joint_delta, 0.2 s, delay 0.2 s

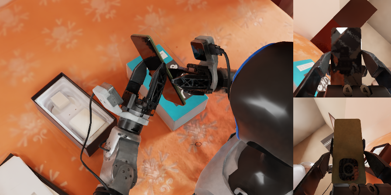R joints -3 -13 2 -12 67 30 51, 249 -32 177, 42 78 46, 74 0 -67, 82. L joints -35 49 -59 -15 -101 -18 -32, 273 -22 199, 39 -81 42, -73 1 69, 73. Camera 6 225 786, 34 -29 -89, -65 -76 0

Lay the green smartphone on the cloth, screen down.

R497504505501492499495500 L500500500500500500500460
